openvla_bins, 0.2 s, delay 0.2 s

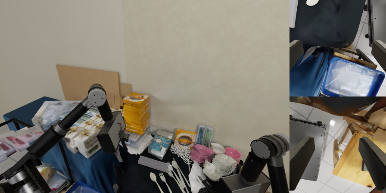R 313 403 499, -1 90 44, 98 -8 20, 41. L -96 240 596, 24 89 40, -12 43 -89, 65. Base. Head 0 28. Camera 763, 0 -90 -44

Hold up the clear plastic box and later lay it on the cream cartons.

128 128 128 128 128 128 126 128 128 128 128 128 128 199 136 126 130 128 128
